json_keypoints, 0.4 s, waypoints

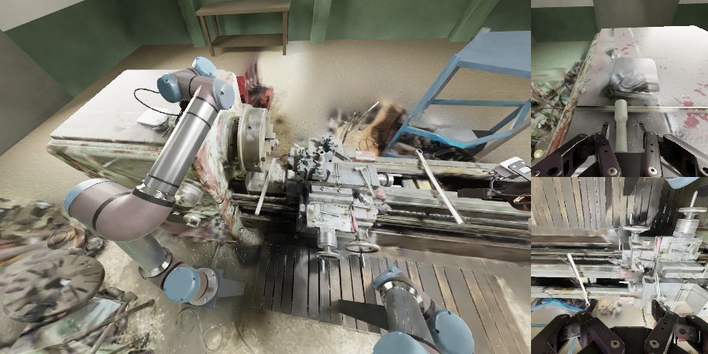R 375 -505 632, 50 -1 -87, 0 100 -1, 87. L 605 584 675, 1 67 -74, 100 -4 -3, 50. Camera 31 77 1162, 54 14 -83, 14 -99 -7
{"right": {"points": [314.7, -503.5, 735.5, 374.7, -558.1, 632.2, 374.5, -451.1, 630.8]}, "left": {"points": [603.7, 503.8, 764.5, 639.4, 582.5, 674.3, 569.7, 585.5, 676.3]}}

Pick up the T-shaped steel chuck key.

{"left": {"points": [602.3, 509.5, 753.1, 635.1, 588.3, 663.0, 571.1, 591.1, 664.8]}}
